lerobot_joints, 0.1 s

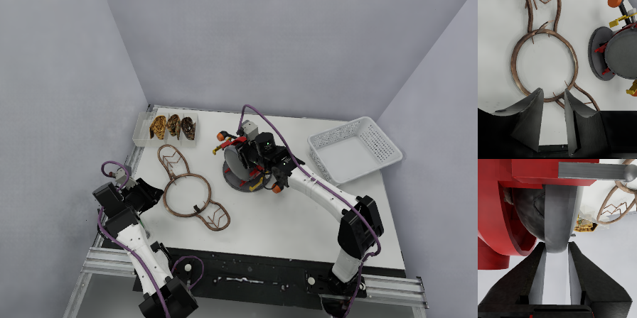R joints 44 104 87 -12 -1 -4, 384 62 209, 61 61 -50, -73 68 -6, 25. L joints 44 41 34 -38 42 -9, 216 352 167, 84 -11 -52, 26 -77 58, 27. Camera -130 46 985, 53 3 -84, 9 -100 2
{"right_j1.pos": 44.0, "right_j2.pos": 104.4, "right_j3.pos": 86.6, "right_j4.pos": -11.9, "right_j5.pos": -0.6, "right_j6.pos": -4.5, "right_grip.pos": 27, "left_j1.pos": 44.1, "left_j2.pos": 40.9, "left_j3.pos": 34.3, "left_j4.pos": -38.2, "left_j5.pos": 42.1, "left_j6.pos": -9.5, "left_grip.pos": 30}

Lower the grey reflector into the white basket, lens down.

{"right_j1.pos": 43.8, "right_j2.pos": 103.8, "right_j3.pos": 86.9, "right_j4.pos": -12.3, "right_j5.pos": -1.4, "right_j6.pos": -4.5, "right_grip.pos": 0, "left_j1.pos": 44.1, "left_j2.pos": 40.9, "left_j3.pos": 34.3, "left_j4.pos": -38.2, "left_j5.pos": 42.1, "left_j6.pos": -9.5, "left_grip.pos": 30}
